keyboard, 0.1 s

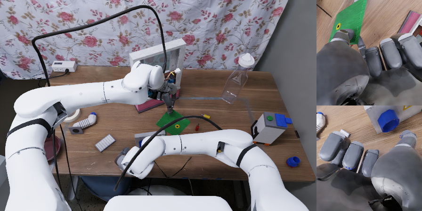R -68 872 361, 34 53 78, 82 -57 4, 65, tips -47 -130 235, -44 -209 236, -13 -144 135, 8 -147 132, 29 -154 129. L 65 718 493, -6 91 -40, 10 41 91, 7, tips -54 157 221, -55 171 221, -25 147 126, -5 153 128, 13 161 121. Camera 968, 1 81 59, 100 -2 0

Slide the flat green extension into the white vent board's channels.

R> w3 l1 z3 L> x7
